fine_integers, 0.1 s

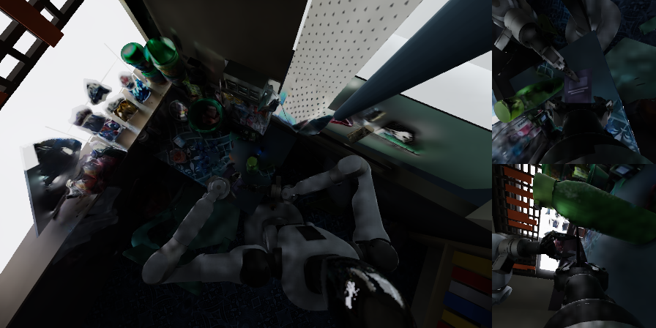R 308 272 116, 22 96 -16, 21 -20 -96, 10. L 351 304 124, 21 -18 -96, -51 82 -27, 101. Camera 248 231 1192, 17 -1 -98, -8 -100 0
30813,27155,11605,-17396,-192,-3489,972,35057,30353,12404,-8348,28459,-3574,10135

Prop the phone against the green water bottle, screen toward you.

30816,27248,11789,-17349,-209,-3511,0,34710,30685,13332,-8388,28518,-3509,10148
